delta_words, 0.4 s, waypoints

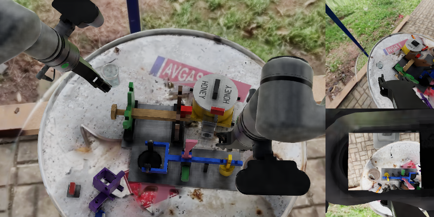R 140 689 323, 1 97 25, -100 0 5, 17. L -145 703 497, 22 91 35, 69 10 -72, 61. Camera 846, 0 86 51, 100 0 0

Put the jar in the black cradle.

R right 0 tipaway 0 open 1 L left 15 down 47 away 42 tipaway 2 ccw 12 tipright 9 open 1
